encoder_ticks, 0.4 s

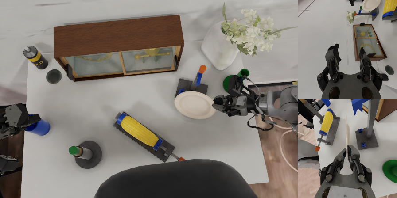R joints -16 -15 -4 -90 -7 -49 16, 395 -241 126, 19 84 -51, 84 -41 -36, 3. L joints -78 4 96 -89 92 28 71, 368 325 300, 34 -94 0, 0 0 -100, 60. Camera 188 12 975, 28 -3 -96, -9 -100 0
1861,1881,2007,1020,1970,1489,2235,3,1165,2095,3139,1033,3099,2372,2858,60

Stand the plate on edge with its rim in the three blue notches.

1852,1861,2020,1035,1901,1490,2173,0,1165,2095,3139,1033,3099,2372,2858,60
